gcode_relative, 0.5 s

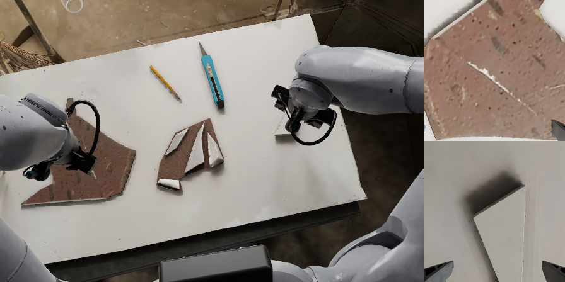R 347 -240 75, 0 0 -100, 61 79 0, 55. L 324 252 142, 0 0 -100, 64 77 0, 77. Camera 95 -1 1118, 21 -3 -98, -16 -99 0

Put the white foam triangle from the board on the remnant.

T1 G91 G1 X-16.1 Y11.9 Z-50.5 A0.0 B0.0 C0.0 S55.3
T2 G91 G1 X0.0 Y0.0 Z0.0 A0.0 B0.0 C0.0 S78.2
